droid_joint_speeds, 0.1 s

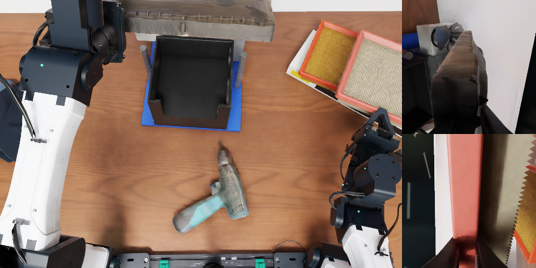R joints -12 50 15 32 14 91, 307 -357 236, 90 -44 -5, -4 2 -100, 14. L joints -11 92 106 -49 -6 -93, 444 187 380, 82 -5 -57, 57 -4 82, 20. Camera 20 31 898, 35 -1 -94, -1 -100 1

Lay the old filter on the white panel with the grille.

[-0.47, 0.27, 0.12, 0.11, -0.43, -0.02, 1.00, 0.00, 0.00, 0.00, 0.00, 0.00, 0.00, 0.85]
